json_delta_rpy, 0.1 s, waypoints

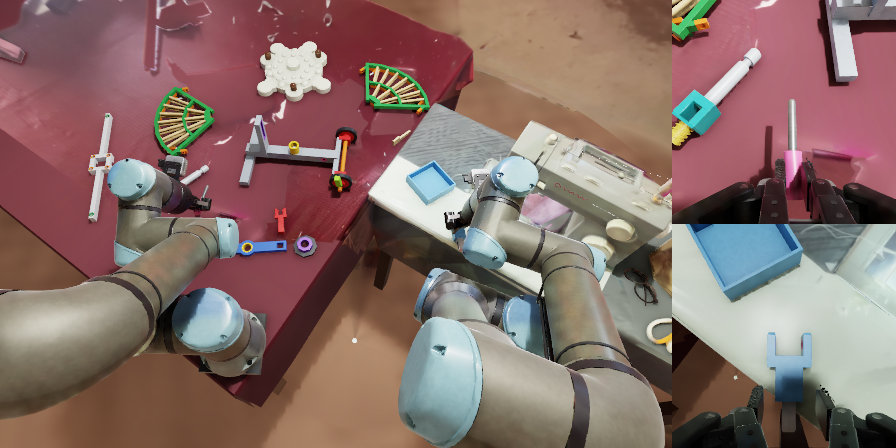R 283 -248 65, 19 1 -98, 6 -100 0, 46. L 323 424 77, 37 -4 -93, -12 -99 0, 15. Camera -198 44 975, 47 3 -88, 3 -100 -1

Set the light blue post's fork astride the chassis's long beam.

{"right": {"position": {"x": 6.5, "y": -0.3, "z": -27.1}, "rotation": {"roll": 0.2, "pitch": -0.3, "yaw": 0.3}, "grip": 0.53}, "left": {"position": {"x": -0.1, "y": 0.0, "z": 0.0}, "rotation": {"roll": 0.0, "pitch": 0.3, "yaw": 0.0}, "grip": 0.00}}
